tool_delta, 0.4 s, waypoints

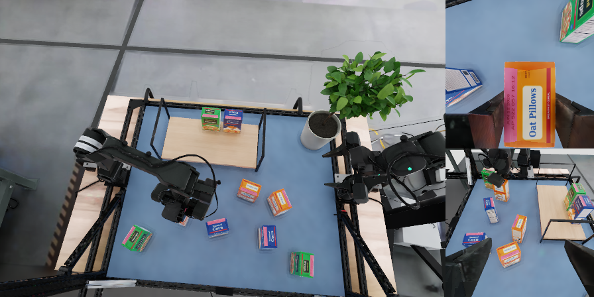R 308 672 225, -81 59 7, 9 0 100, 80. L -133 886 145, -13 94 -32, -93 0 38, 40. Camera 1016, 1 92 39, 100 -2 0

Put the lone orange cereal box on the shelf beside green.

R500500500 L424497456517498450496
